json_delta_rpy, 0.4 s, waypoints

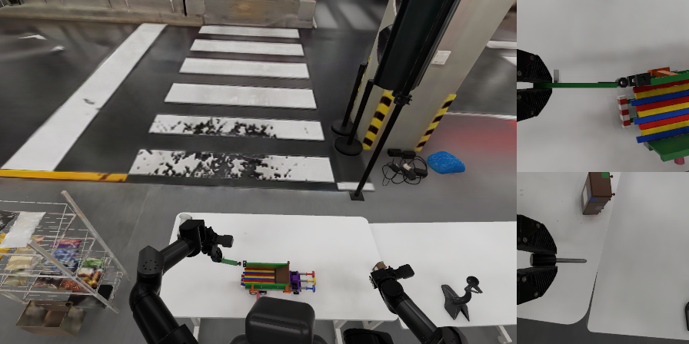R 360 -576 111, 11 -39 -91, -98 -21 -3, 14. L 511 223 123, -5 -25 -97, -98 20 0, 6. Camera -95 78 1398, 69 -4 -72, -2 -100 3

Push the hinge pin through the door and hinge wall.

{"right": {"position": {"x": 25.3, "y": 147.2, "z": 55.0}, "rotation": {"roll": 15.0, "pitch": 1.3, "yaw": -2.1}, "grip": 0.00}, "left": {"position": {"x": 0.0, "y": -0.1, "z": 0.0}, "grip": 0.00}}
